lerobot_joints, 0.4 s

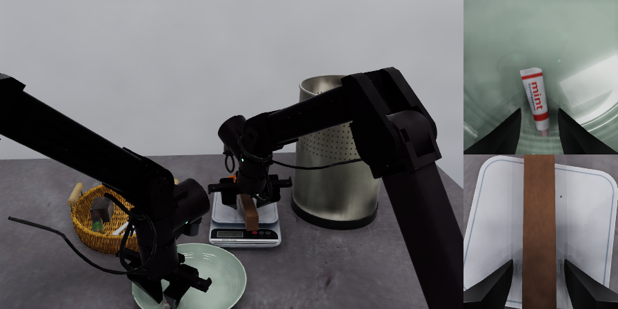R joints 34 123 94 -34 14 24, 451 -55 59, 48 5 -88, 10 -99 0, 45. L joints -46 97 55 -41 -4 -15, 215 95 20, 10 -4 -99, -51 -86 -1, 31. Camera -327 3 545, 91 -3 -42, -3 -100 0
{"right_j1.pos": 33.8, "right_j2.pos": 123.4, "right_j3.pos": 94.3, "right_j4.pos": -33.7, "right_j5.pos": 13.8, "right_j6.pos": 24.2, "right_grip.pos": 52, "left_j1.pos": -46.0, "left_j2.pos": 97.3, "left_j3.pos": 54.9, "left_j4.pos": -41.0, "left_j5.pos": -4.0, "left_j6.pos": -15.1, "left_grip.pos": 35}

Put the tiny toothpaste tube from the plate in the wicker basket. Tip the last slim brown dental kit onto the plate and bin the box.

{"right_j1.pos": 33.8, "right_j2.pos": 123.8, "right_j3.pos": 94.1, "right_j4.pos": -33.4, "right_j5.pos": 13.8, "right_j6.pos": 24.2, "right_grip.pos": 36, "left_j1.pos": -45.9, "left_j2.pos": 97.9, "left_j3.pos": 54.2, "left_j4.pos": -39.5, "left_j5.pos": -4.0, "left_j6.pos": -15.5, "left_grip.pos": 0}
